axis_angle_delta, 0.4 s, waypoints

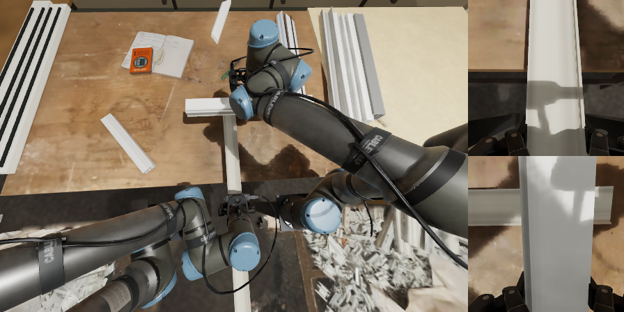R 471 -108 149, 1 1 -100, 100 0 1, 64. L 68 -21 46, 40 0 -91, 1 -100 0, 58. Camera 70 6 737, 28 -5 -96, -7 -100 3

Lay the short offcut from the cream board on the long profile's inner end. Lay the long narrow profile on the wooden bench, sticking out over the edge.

right position: 1.4 2.4 -1.8; rotation: -0.14 0.17 -0.97 0.7; gripper: 2.4
left position: -0.5 -0.1 -2.0; rotation: 0.01 -0.99 -0.11 0.1; gripper: 1.8
